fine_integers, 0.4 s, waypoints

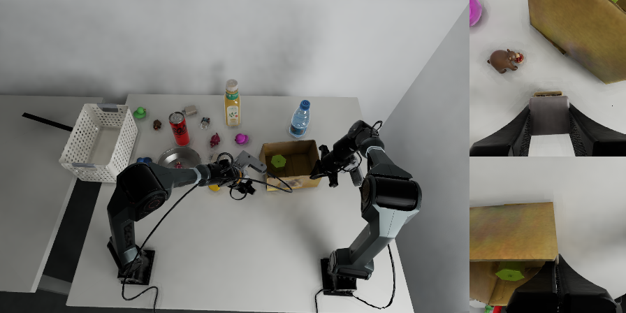R 287 -244 92, -7 42 -90, -99 -12 3, 3. L 283 -7 32, 37 -27 -89, -58 -81 0, 40. Camera -167 -8 939, 52 3 -85, 5 -100 -1
28729,-24441,9198,-21040,18813,5007,348,28287,-689,3240,27774,-8931,6742,4016

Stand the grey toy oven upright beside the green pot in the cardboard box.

28516,-24382,9217,-21058,18798,5177,0,28068,-581,6393,27605,-9563,6632,0
